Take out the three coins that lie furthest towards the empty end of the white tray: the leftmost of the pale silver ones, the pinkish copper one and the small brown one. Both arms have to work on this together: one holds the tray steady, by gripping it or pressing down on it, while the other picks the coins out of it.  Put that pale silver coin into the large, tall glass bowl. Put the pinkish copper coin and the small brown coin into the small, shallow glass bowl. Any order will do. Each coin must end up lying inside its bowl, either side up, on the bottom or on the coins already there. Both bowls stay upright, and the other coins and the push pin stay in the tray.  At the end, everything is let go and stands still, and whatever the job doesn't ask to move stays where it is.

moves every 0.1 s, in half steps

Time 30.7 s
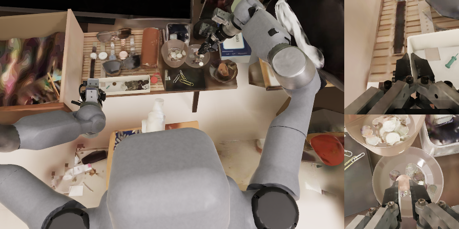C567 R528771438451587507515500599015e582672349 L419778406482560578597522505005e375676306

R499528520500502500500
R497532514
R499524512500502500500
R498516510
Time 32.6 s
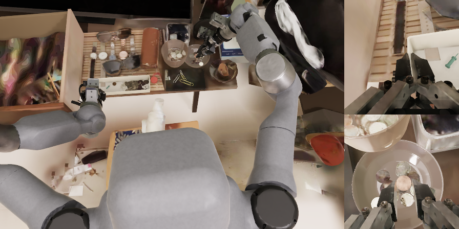C567 R527781442451587508516500599023e574682352 L419778406482560578597522505005e375676306

hold
hold
hold
R504478498
R510458498
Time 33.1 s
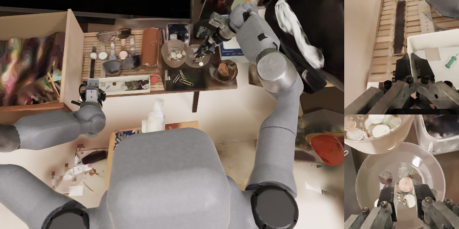C567 R526779442451587508516501599023e576680351 L419778406482560578597522505005e375676306

R507446482502506500500
R498448462502512500500
R479468435498512502500
R467486427498514502500
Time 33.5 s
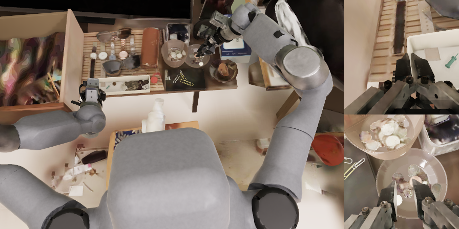C567 R525771435452587514527499596023e589668346 L419778406482560578597522505005e375676306

R463496424498514502500
R453494430500514502500e539462474
R447494436500516502500e523466481
R449498438498514500500
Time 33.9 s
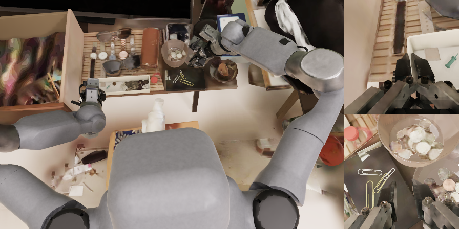C567 R517771424453586520538499593023e597662342 L419778406482560578597522505005e375676306

R444498452498516500500
R434496465500516500500
R426496467500514502500e473482513
R425500473500514502500e457476520
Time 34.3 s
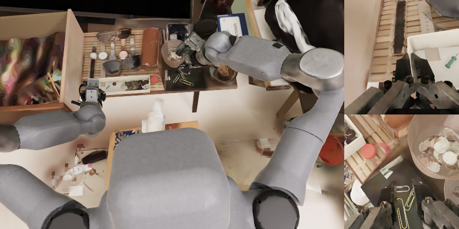C567 R503770417456586526552501586023e595660342 L419778406482560578597522505005e375676306

R429502481500514498500
R429500483500514498500
R425500483500514500500
R423500481500514500500e435480523
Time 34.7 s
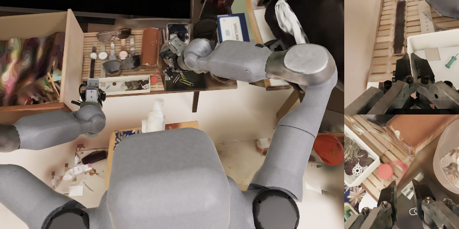C567 R489770415460586531562501578023e585660347 L419778406482560578597522505005e375676306

R423502481500514500500e425474521
R429500487502512498500
R429500487502514500500
R425500487500516500500
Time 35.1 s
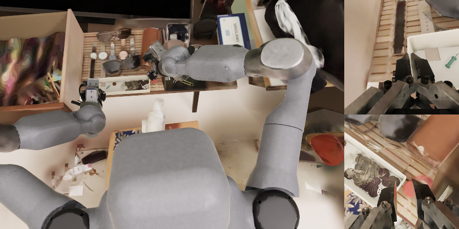C567 R475771412464586536571500570023e572658350 L419778406482560578597522505005e375676306

R423500485500516500500e427500515
R423498489502516502500e426502511
R427498489502514500500
R427500489500514500500
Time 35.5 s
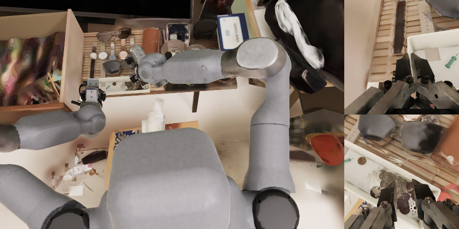C567 R463770410468586540579500562023e560659353 L419778406482560578597522505005e375676306

R423500487500516500500
R423500487502516500500
R423500487502514502500e442548505
R432504491500514502500e452556502
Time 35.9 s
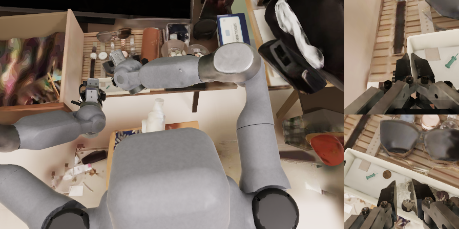C567 R447770408474586545586499551023e545665354 L419778406482560578597522505005e375676306

R454506492498510502500
R470518499
R484526509500504500500e488546501
R490530508e494556500
